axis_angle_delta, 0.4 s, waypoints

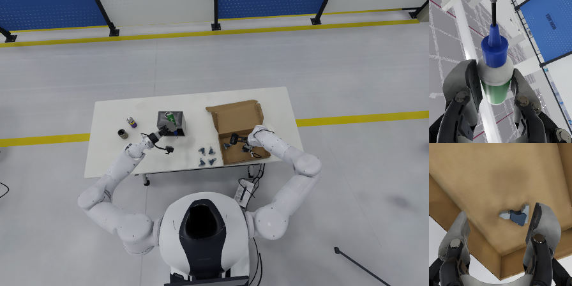R 469 -270 92, 14 20 -97, 92 -39 6, 72. L 553 150 301, 55 -83 1, 45 29 -85, 36. Camera 2 -45 1335, 38 -3 -93, -8 -100 -1

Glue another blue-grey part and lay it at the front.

right position: 1.1 -5.8 -3.9; rotation: 0.28 0.16 -0.94 11.7; gripper: 7.2
left position: 0.0 0.0 0.0; rotation: 0.66 -0.53 -0.53 0.1; gripper: 2.2
